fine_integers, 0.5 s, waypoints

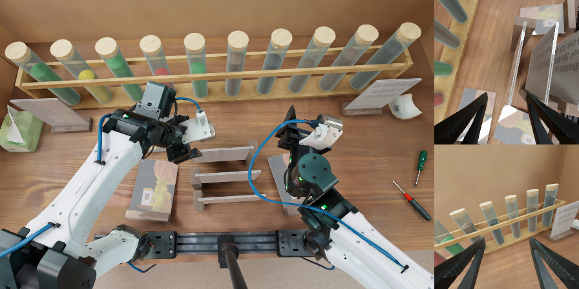R 302 -191 256, 97 -22 -10, -23 -95 -20, 71. L 263 82 170, 12 -49 -86, -97 -24 0, 60. Camera 62 27 786, 31 -1 -95, -2 -100 0
30212,-19139,25631,22672,-4872,21029,7104,26331,8194,16953,21708,-16993,5825,6014

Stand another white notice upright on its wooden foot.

30169,-18039,24735,23129,-4220,20985,7200,25417,4052,16709,19395,-18277,5701,6041
